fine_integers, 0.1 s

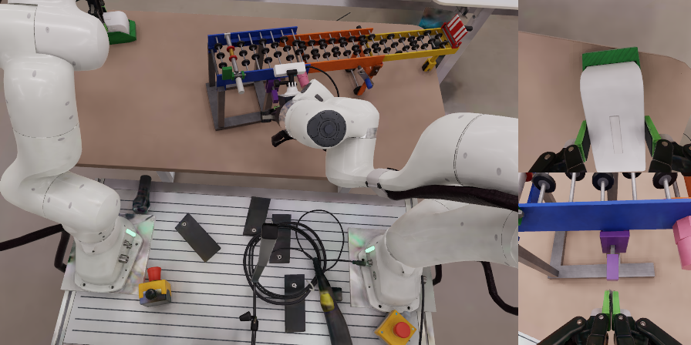R 299 -52 150, 60 24 -77, 27 -96 -8, 0. L 654 525 68, -1 0 -100, 98 21 -1, 61. Camera -258 -27 1010, 40 1 -92, 6 -100 1
29873,-5223,15024,-27791,-3456,-9852,28,65448,52458,6759,-19658,-24399,40,6085

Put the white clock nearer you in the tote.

29888,-5207,15039,-27788,-3452,-9862,46,65431,52448,6760,-19661,-24387,60,2711
